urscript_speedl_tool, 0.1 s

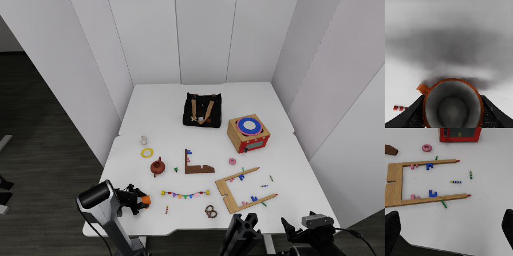R 362 725 230, -12 55 83, 98 -5 18, 101. L -255 935 384, 57 79 21, -36 1 93, 48. Camera 961, -1 73 68, 100 2 0

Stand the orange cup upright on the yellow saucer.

speedl(in_tool([0.000, 0.000, 0.000, 0.00, 0.00, 0.00]), a=5) # right
rq_move(0) # right
speedl(in_tool([-0.048, 0.027, -0.077, 0.19, 0.24, 0.28]), a=5) # left
rq_move(163) # left
